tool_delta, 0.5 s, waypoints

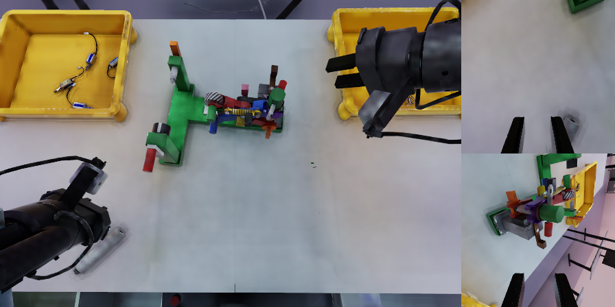R 178 371 254, -69 67 28, -62 -74 24, 29. L -279 521 42, 0 95 32, 88 15 -44, 24. Camera 602, 0 96 29, 100 0 0

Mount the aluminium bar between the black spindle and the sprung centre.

R500500500500500500501 L406535491485502534499
